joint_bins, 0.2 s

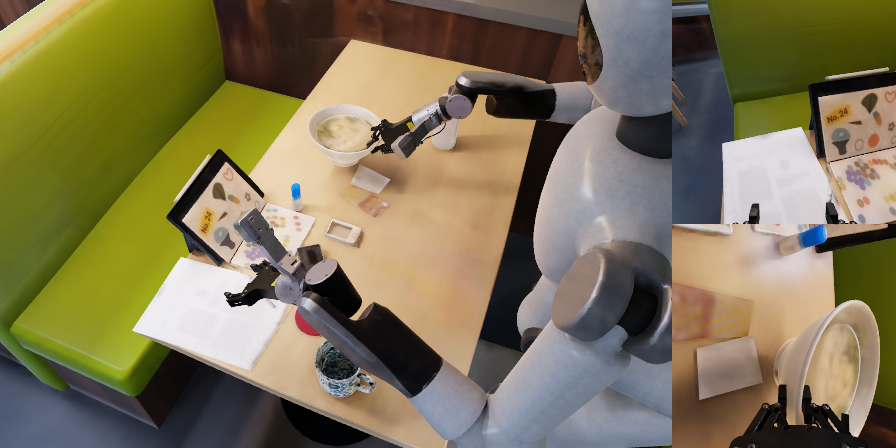R joints -1 52 -11 -113 -30 25 42, 486 -296 118, 74 14 -66, 68 -13 73, 15. L joints -16 19 9 -104 -28 60 6, 564 217 160, 80 -16 -57, -19 -98 1, 69. Camera 184 667 987, 25 -60 -76, -92 -39 0

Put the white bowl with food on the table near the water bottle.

85 141 159 114 141 108 115 0 128 128 128 128 128 128 128 255
